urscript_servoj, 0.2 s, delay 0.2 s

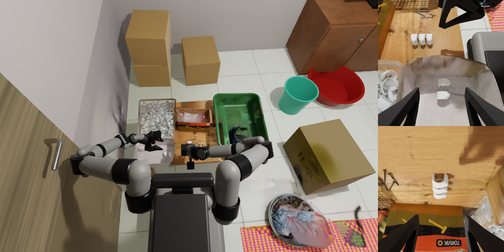R joints -53 39 -96 -113 -81 6 -60, 362 -30 101, 51 2 -86, -3 100 0, 52. L joints -50 61 -79 -92 30 -16 -44, 368 135 143, -1 -75 -66, -100 0 0, 52. Camera -177 -12 1292, 50 -1 -86, -2 -100 0
servoj([-0.9308, 0.6882, -1.6709, -1.9668, -1.4207, 0.1088, -1.0426]) # right
rq_move(108) # right
servoj([-0.8783, 1.0724, -1.3841, -1.6000, 0.5265, -0.2725, -0.7611]) # left
rq_move(109) # left

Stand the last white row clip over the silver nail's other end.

servoj([-0.9319, 0.6935, -1.6781, -1.9733, -1.4163, 0.1121, -1.0481]) # right
rq_move(107) # right
